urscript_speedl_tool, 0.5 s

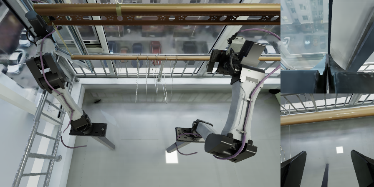R 375 558 439, 5 58 81, 100 2 -7, 87. L -479 550 786, 10 2 100, 100 -1 -10, 0. Camera 857, 0 89 46, 100 0 0

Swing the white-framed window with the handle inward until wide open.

speedl(in_tool([0.000, 0.000, 0.000, 0.00, 0.00, 0.00]), a=5) # right
rq_move(0) # right
speedl(in_tool([0.000, 0.007, 0.017, -0.03, -0.01, 0.00]), a=5) # left
rq_move(255) # left
